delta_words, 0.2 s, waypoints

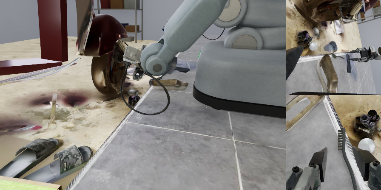R 130 322 1270, -26 83 -49, -80 10 60, 40. L -20 216 869, -20 28 94, 30 -89 34, 101. Camera 578, 0 39 92, 100 -1 0

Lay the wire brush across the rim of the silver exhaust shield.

R left 1 down 1 away 20 tipaway 2 ccw 4 tipleft 1 open 1 L right 0 tipaway 0 open 1
